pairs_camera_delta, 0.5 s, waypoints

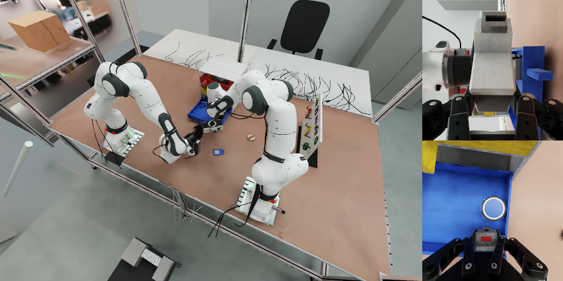R 37 -163 1372, 7 47 88, 92 32 -24, 51. L -46 -87 1226, 66 -59 47, -3 61 79, 43. Camera 1069, 0 -59 -81

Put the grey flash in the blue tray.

R: position x=-5 y=+4 z=+18 rotation rx=+0.0 ry=-0.3 rz=-0.1 grip=-40 | L: position x=+0 y=+0 z=+0 grip=-40
